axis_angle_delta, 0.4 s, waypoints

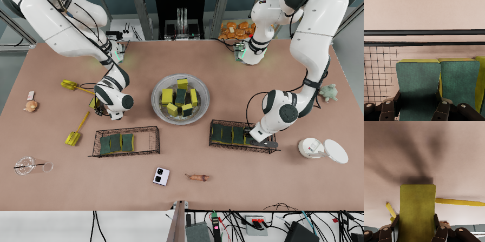R 414 -512 72, -23 -76 -61, 96 -28 -1, 52. L 608 418 52, -2 -1 -100, -13 -99 1, 50. Camera 829 25 931, -34 -1 -94, 0 100 -1

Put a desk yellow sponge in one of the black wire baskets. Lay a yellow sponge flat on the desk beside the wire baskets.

right position: 0.3 0.3 -1.0; rotation: 0.67 -0.74 0.05 0.7; gripper: 7.7
left position: 0.7 -0.3 -2.0; rotation: 0.67 0.08 0.74 0.5; gripper: 1.5
